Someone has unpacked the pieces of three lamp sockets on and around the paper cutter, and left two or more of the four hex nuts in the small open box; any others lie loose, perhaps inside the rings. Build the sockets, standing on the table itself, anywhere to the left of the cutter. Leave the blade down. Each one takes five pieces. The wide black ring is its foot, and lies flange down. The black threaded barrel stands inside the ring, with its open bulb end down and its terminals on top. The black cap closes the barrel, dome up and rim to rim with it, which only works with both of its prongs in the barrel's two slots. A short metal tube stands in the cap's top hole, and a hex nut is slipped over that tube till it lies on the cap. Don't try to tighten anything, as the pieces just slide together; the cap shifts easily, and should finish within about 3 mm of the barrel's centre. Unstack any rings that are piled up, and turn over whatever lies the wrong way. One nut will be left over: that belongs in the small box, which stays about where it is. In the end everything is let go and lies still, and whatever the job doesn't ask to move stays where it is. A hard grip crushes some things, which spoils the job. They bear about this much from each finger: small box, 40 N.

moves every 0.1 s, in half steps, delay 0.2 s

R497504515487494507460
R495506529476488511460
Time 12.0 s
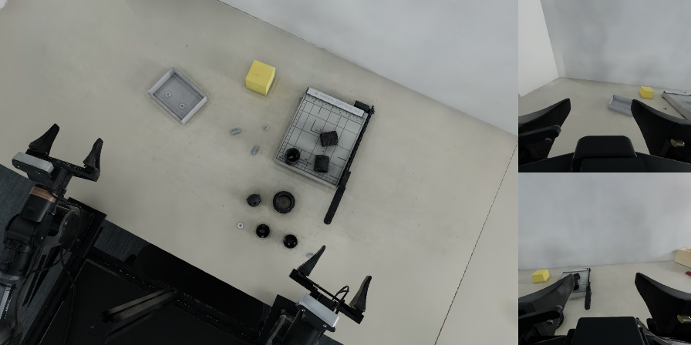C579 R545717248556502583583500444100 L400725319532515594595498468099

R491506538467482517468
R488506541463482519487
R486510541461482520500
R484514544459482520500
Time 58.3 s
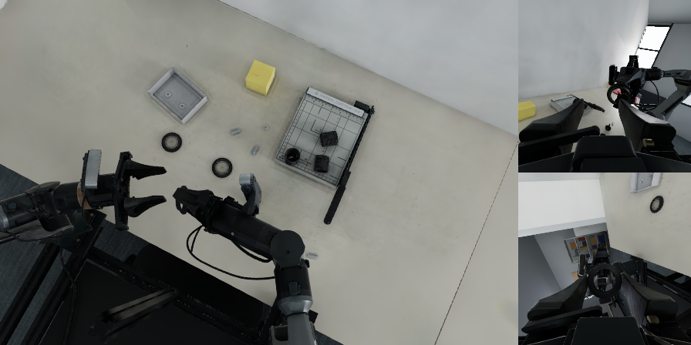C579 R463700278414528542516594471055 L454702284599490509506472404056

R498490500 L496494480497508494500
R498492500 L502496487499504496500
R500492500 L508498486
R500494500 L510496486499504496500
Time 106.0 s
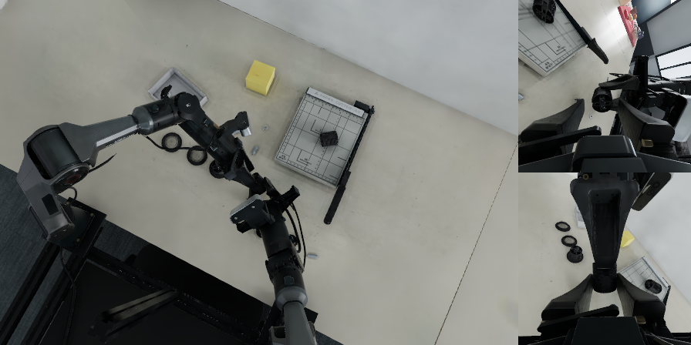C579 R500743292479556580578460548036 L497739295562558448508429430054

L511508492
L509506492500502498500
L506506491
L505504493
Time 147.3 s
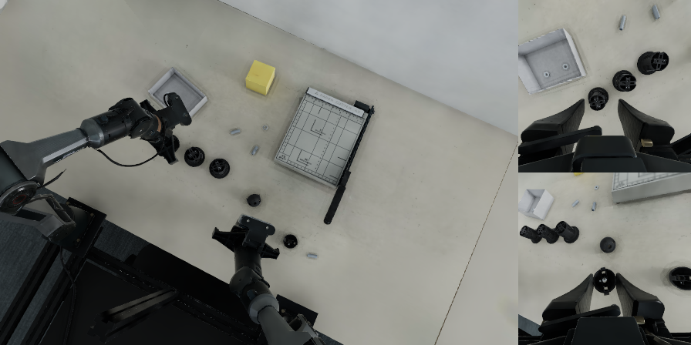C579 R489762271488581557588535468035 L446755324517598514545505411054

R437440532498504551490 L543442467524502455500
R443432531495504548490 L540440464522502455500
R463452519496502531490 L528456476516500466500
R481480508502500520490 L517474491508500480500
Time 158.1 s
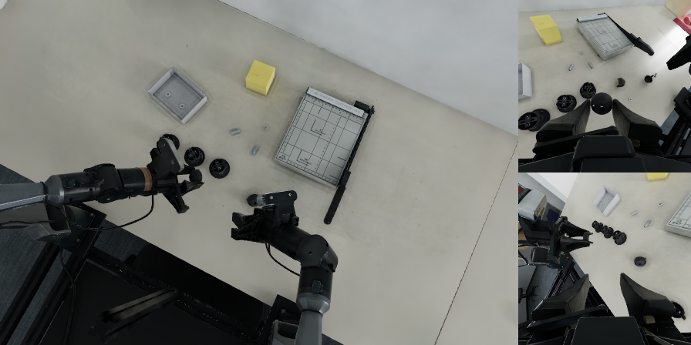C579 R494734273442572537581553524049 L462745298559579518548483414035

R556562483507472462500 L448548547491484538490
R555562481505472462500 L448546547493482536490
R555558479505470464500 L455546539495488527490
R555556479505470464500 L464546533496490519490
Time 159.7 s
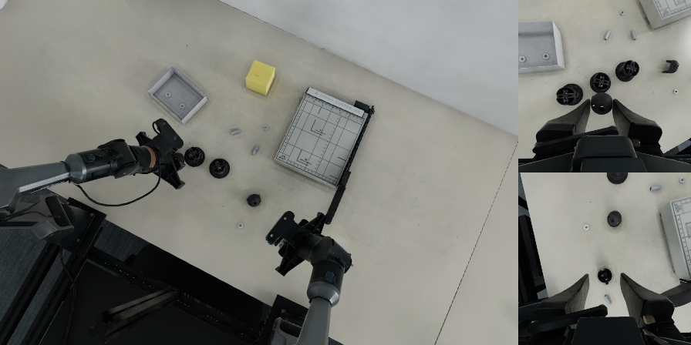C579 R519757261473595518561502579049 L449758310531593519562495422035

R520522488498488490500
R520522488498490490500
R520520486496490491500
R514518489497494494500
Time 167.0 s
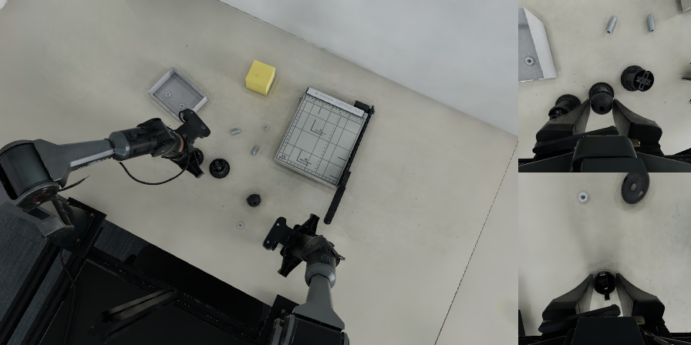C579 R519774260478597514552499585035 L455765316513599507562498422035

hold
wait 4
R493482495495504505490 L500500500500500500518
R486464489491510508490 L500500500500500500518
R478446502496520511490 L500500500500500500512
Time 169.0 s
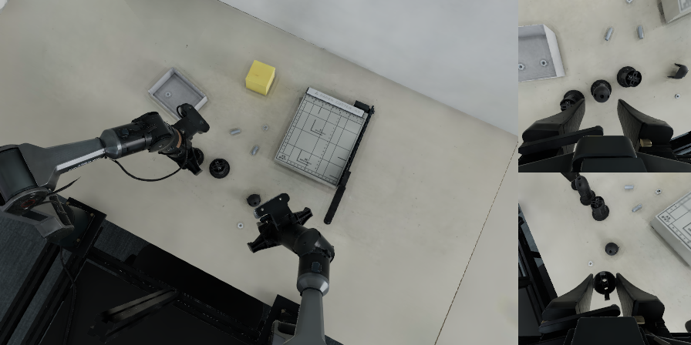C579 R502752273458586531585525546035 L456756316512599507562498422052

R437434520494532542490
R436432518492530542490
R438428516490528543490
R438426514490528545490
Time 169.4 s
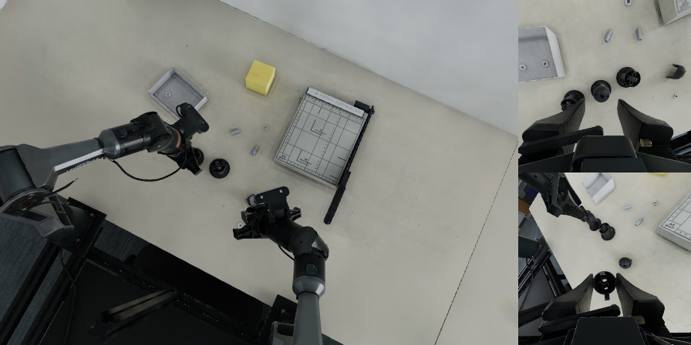C579 R493743277448577537585545528035 L456756316512599507562498422052

R437424510488526545490
R438422508489524547490
R440420505487520547490
R439418501485518548490
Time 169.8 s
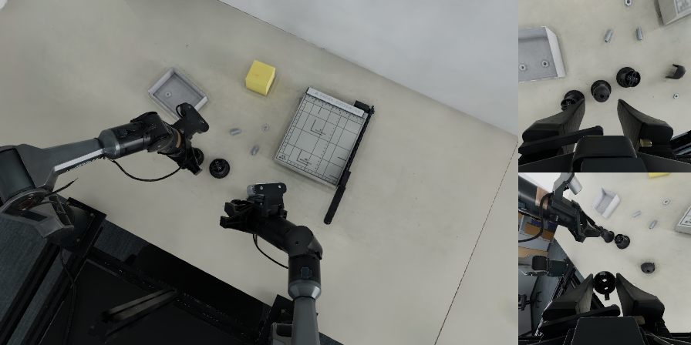C579 R484733279437566541575565511035 L456755316512599507562498422052

R440414497485516548490
R442414495483516548490
R444412493483512548490
R447410490481510548490
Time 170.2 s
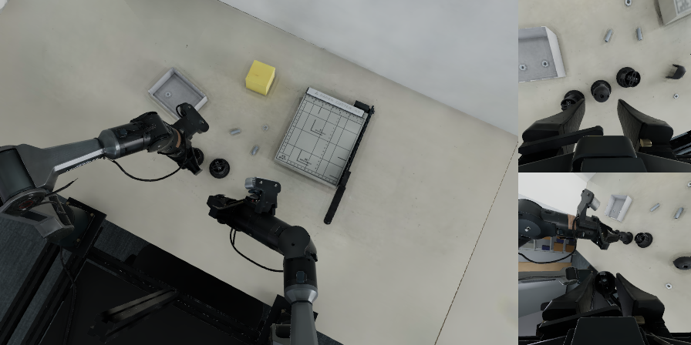C579 R475721280427553544557582496035 L456755316512599507562498422052

R450412485482506546490
R458420484484504542490
R464432484488502535490
R475452486492500524490
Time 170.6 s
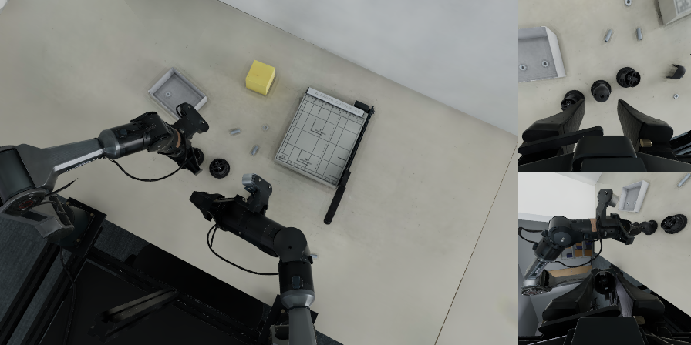C579 R468709280419539543536592483035 L456755316512599507562498422052

R479458488496500519490
R481460487495500517490
R483460485495498517490
R485462487497498515490
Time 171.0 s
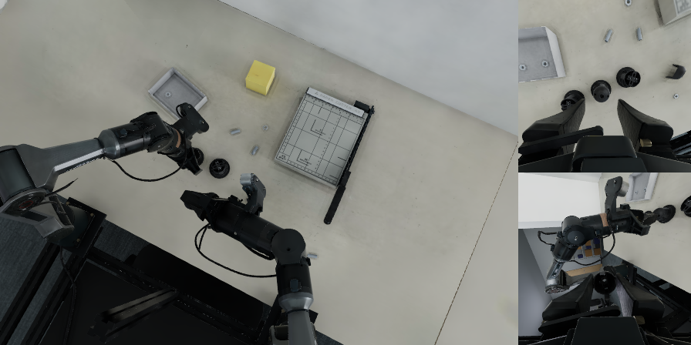C579 R465704279416533543525594477035 L456755316512599507562498422052

R485466487499498515490
R485466487499498515490
R485466487498498513490
R485468487498498513490
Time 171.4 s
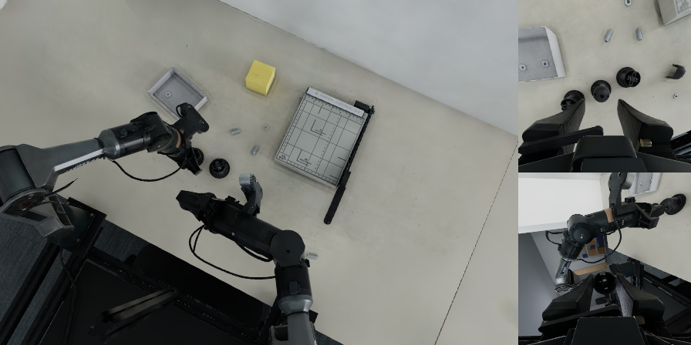C579 R463701278414529543519595474035 L456755316512599507562498422052

R488472488500496510490
R492478491502498508490
R494482491503498506490
R494484491
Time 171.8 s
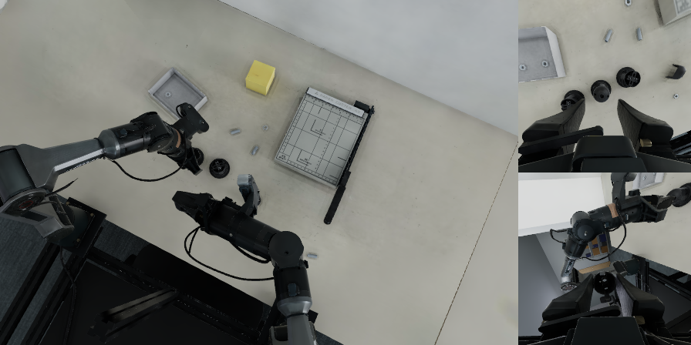C579 R462699278413527542515595472035 L456755316512599507562498422052

R494484491
R494486491
R497488494
R497492496
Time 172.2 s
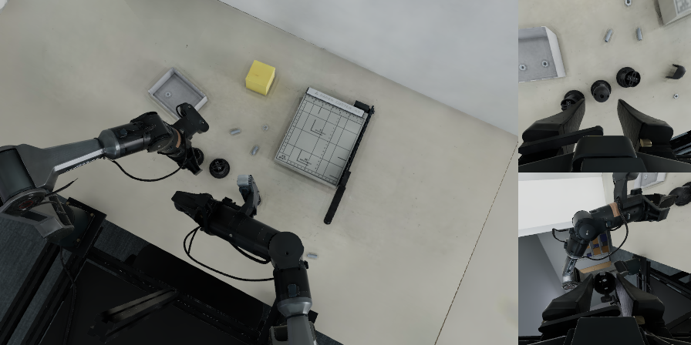C579 R462698277413525542514595473035 L456755316512599507562498422052

R497496496
hold
hold
hold
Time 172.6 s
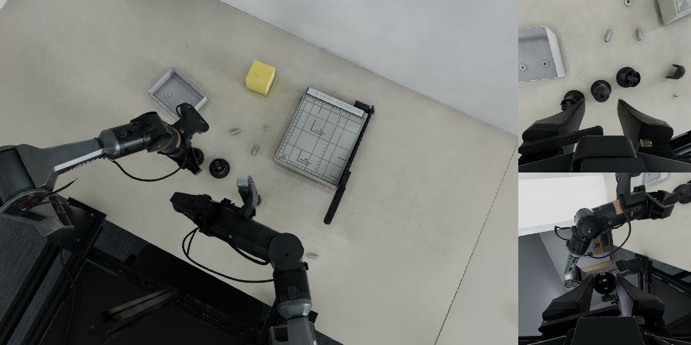C579 R461697277413524542514595473035 L456755316512599507562498422052

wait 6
L502488520512494490500
L503476538523490479500
L507464549531488472500
L510456551533490469500
L509450547532490465500
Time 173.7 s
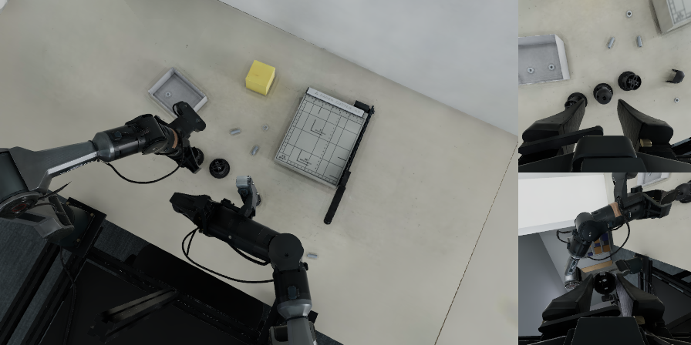C579 R461697277413524542514595473035 L456753319520596517564500423052

L510448543532492463500
L513444534529494462500
L514440528529496460500
L516436517525500459500
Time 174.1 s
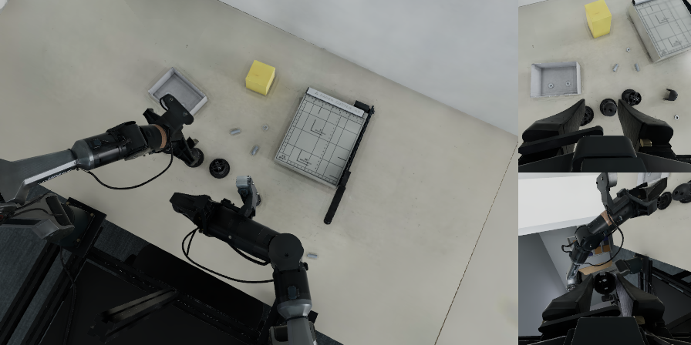C579 R461697277413524542514595473035 L457745325537586535568501426052

L516432509522504457500
L516432497520508457500
L515430491520508455500
L513428483520510457500
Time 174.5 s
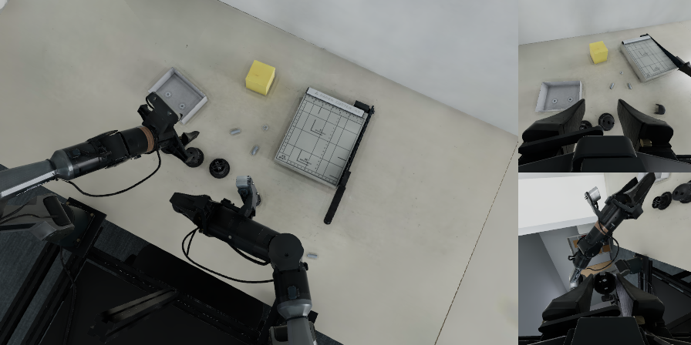C579 R461697277413524542514595473035 L460735327556570545566495425052

L510428480518510456500
L506426477518510456500
L501426473518512456500
L498426466516514458500
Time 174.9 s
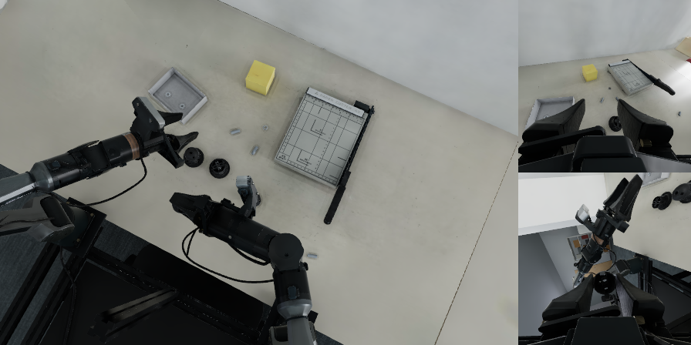C579 R461697277413524542514595473035 L461724323573550547559488420052

L496426460514516459500
L494432448512518459500
L492436438511522459500
L489442431507524462500
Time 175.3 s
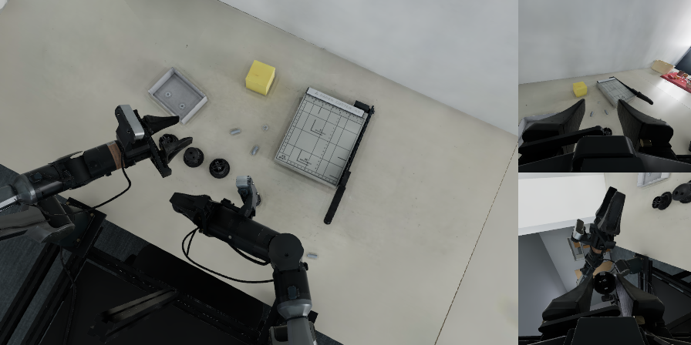C579 R461697277413524542514595473035 L461713316586528543548483414052

L488448425505528464500
L492464447503520475500
L489470445502522477500
L484470436501524475500
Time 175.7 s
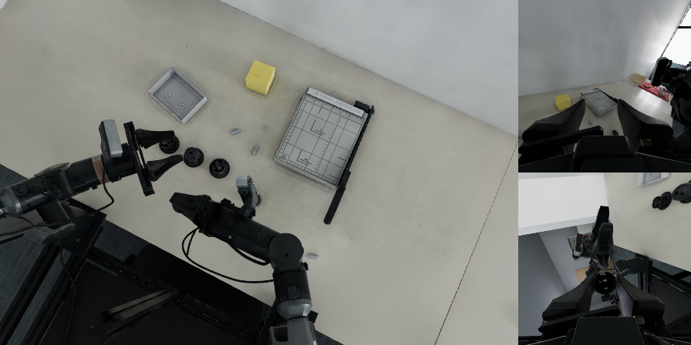C579 R461697277413524542514595473035 L459705304595509531532477408052

L485474444500520480500
L484478438500524480500
L482480436499524482500
L482484438499524484500
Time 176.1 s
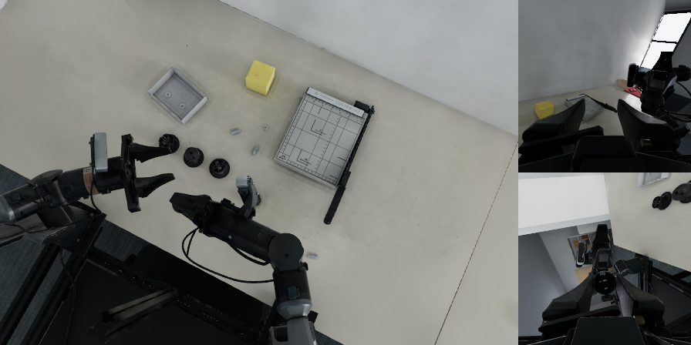C579 R461697277413524542514595473035 L456702295598498519518476405052

L483486444499522486500
L487490452498520488500
L488492460498516490500
L492492467498514492500
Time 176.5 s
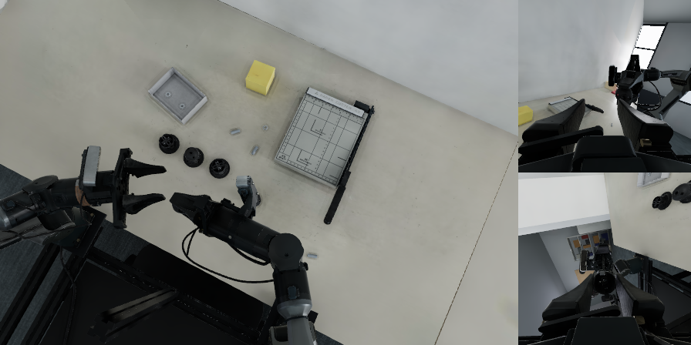C579 R461697277413524542514595473035 L454700284599490505503474403052

L493494473498510492500
L494494481499508494500
L501492485499506496500
L506492491
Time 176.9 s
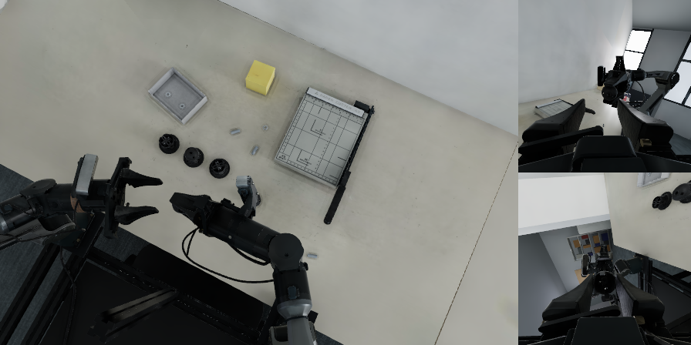C579 R461697277413524542514595473035 L452699279599486499495474404052

L510492490499504496500
L514492497
L515494501497500496500
L513496506
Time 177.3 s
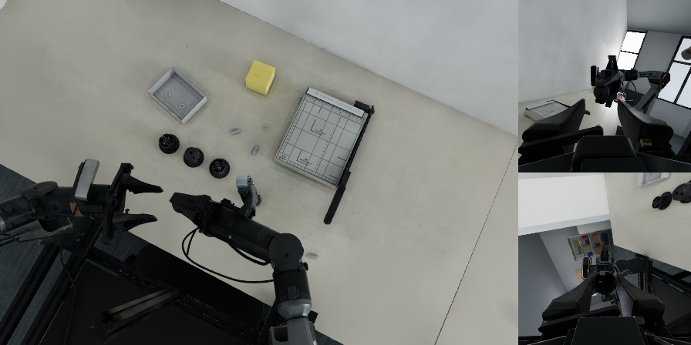C579 R461697277413524542514595473035 L453698276599484494490474404052

L510496510
L508494509
L505494507
L505494507
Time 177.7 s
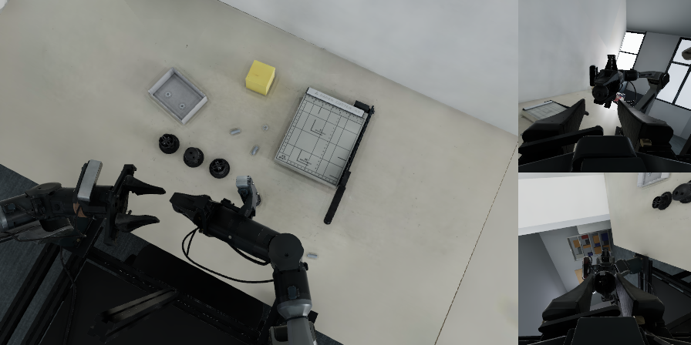C579 R461697277413524542514595473035 L453698275599484494490473404052

L505494507
L505494505
L503494504
hold
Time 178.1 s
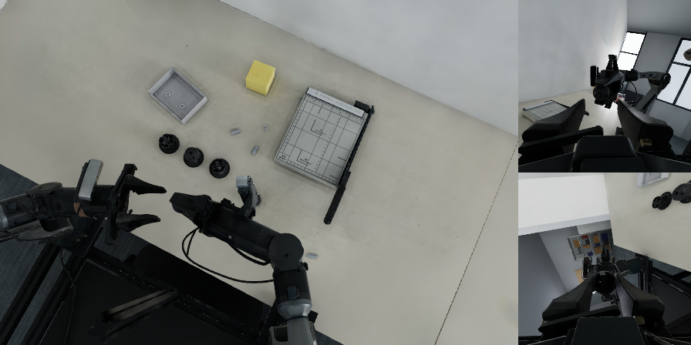C579 R461697277413524542514595473035 L454698276599483495491473404052

hold
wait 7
L503488485505512493500
L507476472510526486500
L518484486510524490500
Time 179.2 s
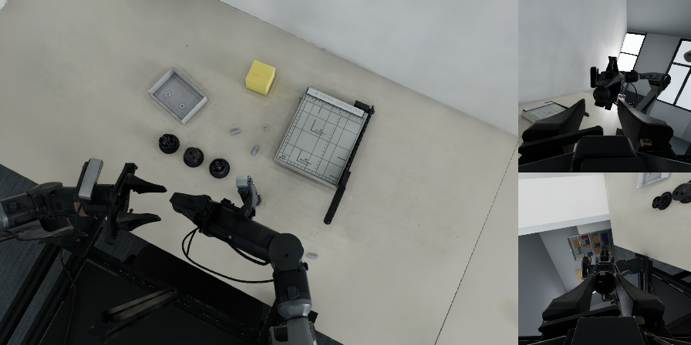C579 R461697277413524542514595473035 L454697276598482494490474404052

L523496502507516497500
L520506510504506501500
L520508510
L520508508502500502500
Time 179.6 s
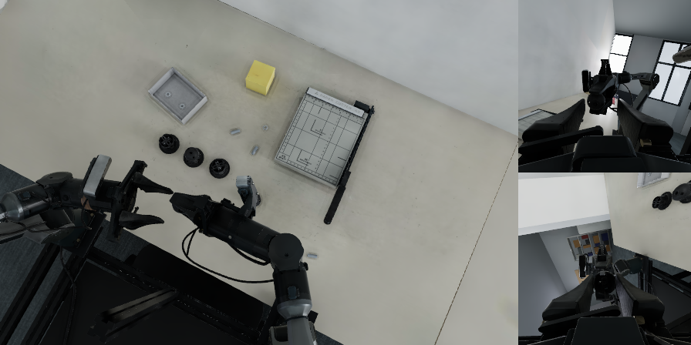C579 R461697277413524542514595473035 L458695275596479484479477405052

L520506508
L519500502
L516496499
L516494497
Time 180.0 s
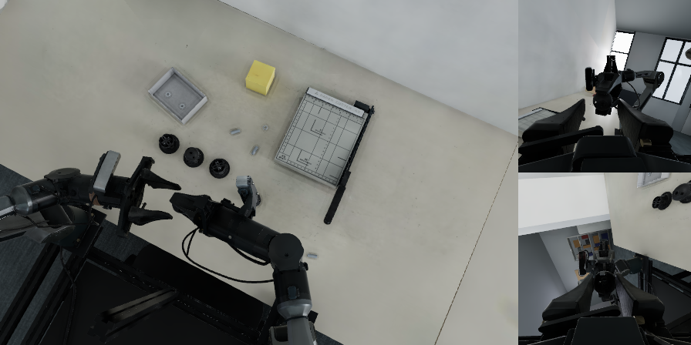C579 R461697277413524542514595473035 L461697277597481484480478405052

L512496498
L510500498500500500500
L509504496498502502500
L506504497
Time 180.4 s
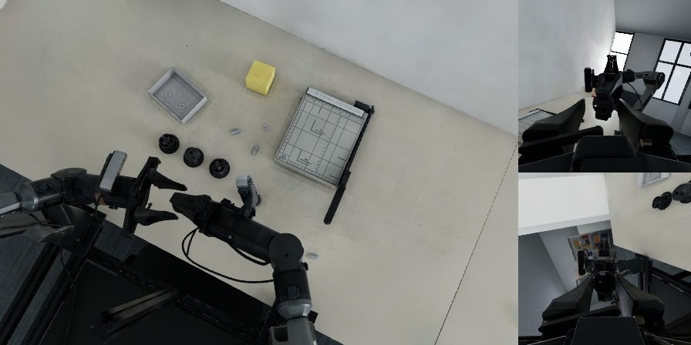C579 R461697277413524542514595473035 L464696276596480483478477405052

L504502499
hold
L502504500
L500504500500500502470
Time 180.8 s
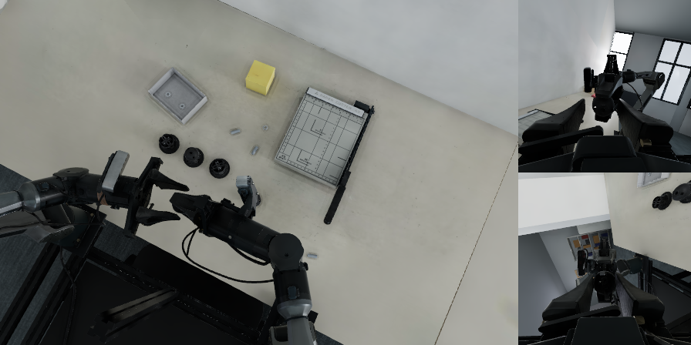C579 R461697277413524542514595473035 L464696276596480482478477405052

L500506500500500502470
L500506500500500502484
L500506500500498502488
L500506500500498502489
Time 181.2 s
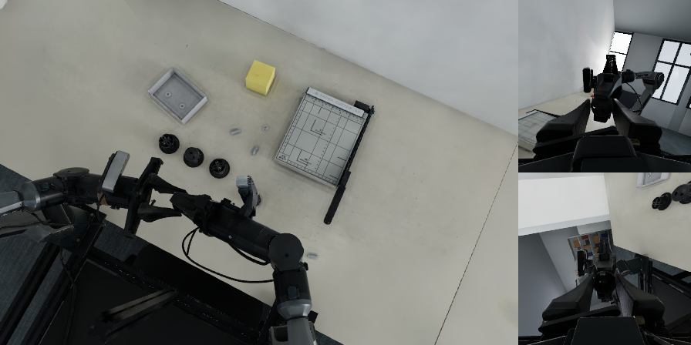C579 R461697277413524542514595473035 L464696276596480482477477405035

L500506502498498502489
L500506502
L500504502
L500504500
L500504502
L500504502
hold
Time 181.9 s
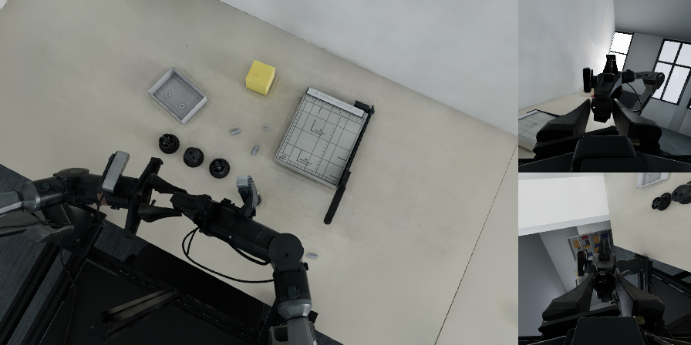C579 R461697277413524542514595473035 L464696276596480482478477405035

hold
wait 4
R500500500498498500516
R500500500498498500516
R500500500498498500511
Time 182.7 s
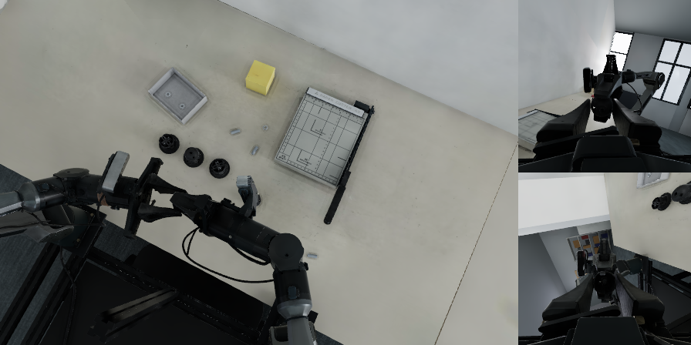C579 R461697277413524542514595473038 L465696276596480483478477405035

L497492496
R503502504 L497492496
R501502504 L497492496
L497492496
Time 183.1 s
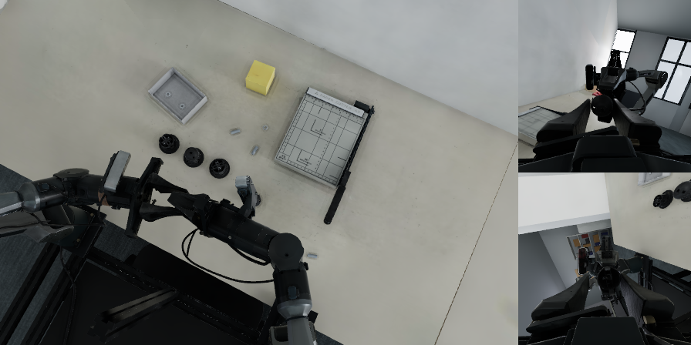C579 R461696276412524541514595473049 L465697277597482483479476405035

R514506489498498498500 L492486502496502501490
R528512476495496495500 L485480505491502508490
R548532483491504485500 L480464522495494507490
R559552491490512478500 L481450536504486501490
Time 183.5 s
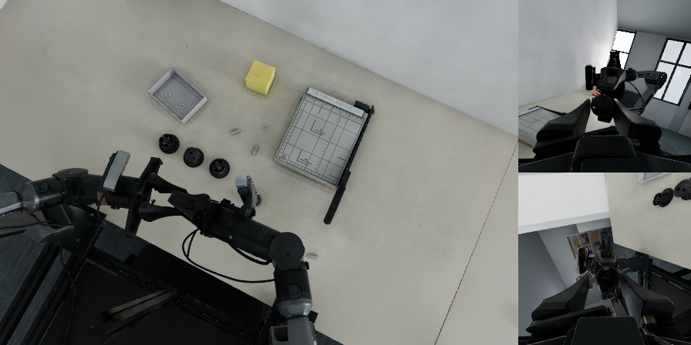C579 R462696275411525539514595472049 L463697277597483484479473406035

R544546498490512481500 L487460529506488499490
R537558503490512480500 L495472540508482500490
R536570507489512474500 L500480553509474502490
R539574511488514472500 L503482558511472502490
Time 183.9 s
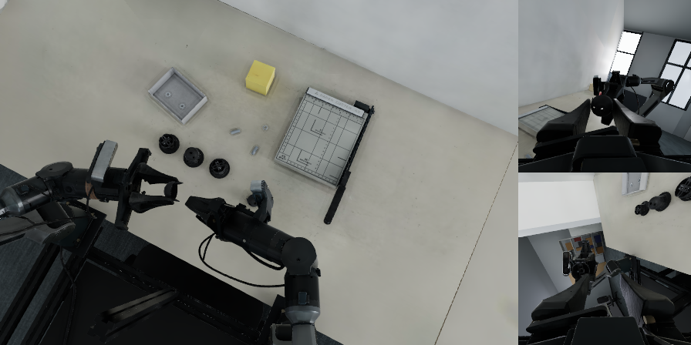C579 R469702274416535541522592467049 L461692282598485490486473405035

R543584510488516468500 L505488568507470503490
R544592508487514466500 L504494575505466505490
R542594506487512466500 L506500576503466506490
R544596504489510465500 L505510578502466510490
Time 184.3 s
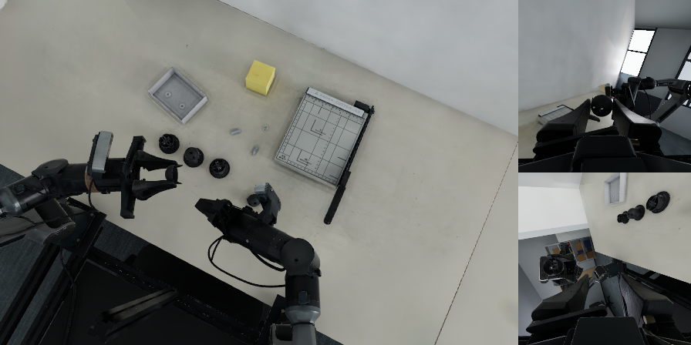C579 R474713274424550542535585461049 L461691292599488506503476403035

R547596501489510463500 L505514578500468512490
R547590499491510463500 L504518573498470513490
R551588498492508461500 L500524573497470515490
R555586500494508460500 L498528574495468517490
